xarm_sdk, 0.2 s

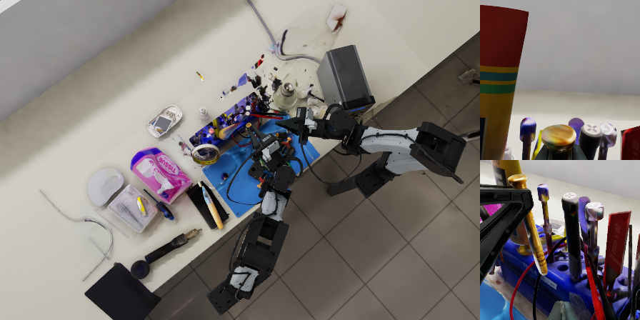R 318 -93 170, 72 69 -12, 69 -72 -1, 0. L 356 -8 198, 99 -2 11, -3 -100 7, 10. Camera 141 195 1373, 13 -10 -99, -61 -79 0
right.set_servo_cartesian([318.0, -93.5, 169.7, -177.5, -82.8, 41.3])
right.set_gripper_position(0)
left.set_servo_cartesian([355.5, -8.1, 198.4, 32.5, -82.7, 145.9])
left.set_gripper_position(84)

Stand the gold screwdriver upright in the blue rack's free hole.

right.set_servo_cartesian([318.0, -93.4, 169.6, -177.4, -82.8, 41.1])
left.set_servo_cartesian([368.7, -1.6, 182.0, -7.2, -82.5, 187.9])
left.set_gripper_position(38)
